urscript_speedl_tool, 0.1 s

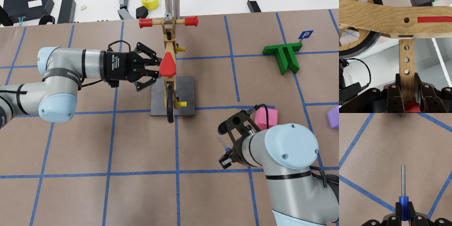R 149 680 168, -12 97 20, 85 -1 53, 13. L -37 527 372, 97 24 7, 1 -33 94, 20. Camera 801, -5 91 41, 100 6 0

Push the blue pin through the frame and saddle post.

speedl(in_tool([0.000, 0.000, 0.000, 0.00, 0.00, 0.00]), a=5) # right
rq_move(255) # right
speedl(in_tool([0.009, 0.003, 0.002, 0.00, 0.00, 0.00]), a=5) # left
rq_move(255) # left
